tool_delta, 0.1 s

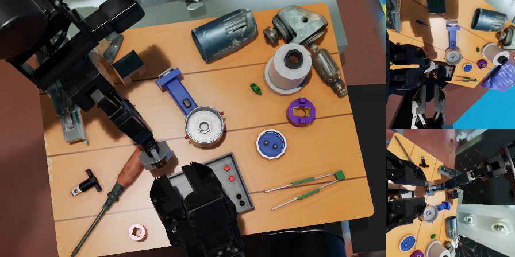R -26 867 94, -36 63 68, 91 7 42, 27. L -86 861 171, 48 80 -36, 42 -57 -71, 7. Camera 1016, 0 98 19, 100 0 0

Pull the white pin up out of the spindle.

R503495504501504495499 L500500500500500500493
